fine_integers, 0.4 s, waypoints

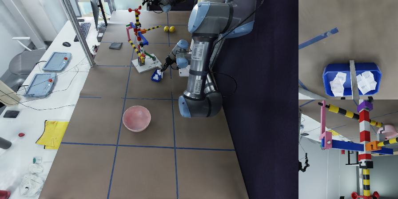R 446 -220 479, 47 86 -22, -88 48 1, 44. L 291 149 112, 42 -14 -90, 37 93 2, 36. Camera 360 1117 1016, 3 -58 -82, -100 -4 -2
44589,-22009,47886,-9432,16012,7653,4411,29143,14872,11166,5127,26370,-858,3552

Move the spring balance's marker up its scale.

44579,-22025,47907,-9412,16018,7638,4454,29589,16306,17144,6231,25796,-1576,3552
